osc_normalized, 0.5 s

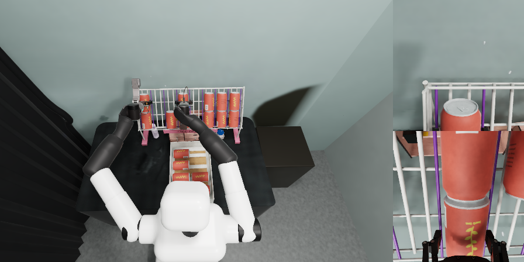R 738 65 359, 80 8 -59, -8 100 3, 70. L 731 314 365, 80 4 -59, 4 -100 -2, 70. Camera -101 -23 1324, 54 0 -84, 1 -100 0

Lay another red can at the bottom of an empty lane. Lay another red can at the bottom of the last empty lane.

[-0.189, -0.022, 0.071, 0.049, 0.051, -0.076, -1.00, -0.176, -0.041, 0.082, 0.035, 0.037, -0.078, -1.00]
